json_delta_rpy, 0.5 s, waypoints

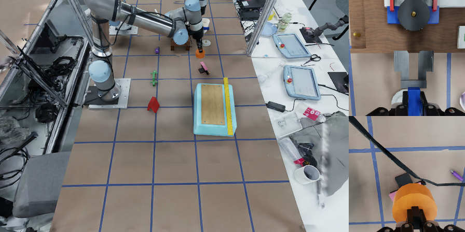R 610 -155 178, 26 1 -97, -1 100 0, 11. L 620 147 134, 0 0 -100, 3 100 0, 17. Camera 434 -1117 997, 0 49 -87, 100 -1 -1

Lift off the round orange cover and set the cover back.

{"right": {"position": {"x": 43.4, "y": 147.8, "z": -45.4}, "rotation": {"roll": -0.1, "pitch": 0.1, "yaw": 0.0}, "grip": 0.00}, "left": {"position": {"x": 36.2, "y": 154.0, "z": 14.6}, "rotation": {"roll": 0.1, "pitch": 0.1, "yaw": 11.4}, "grip": 0.00}}
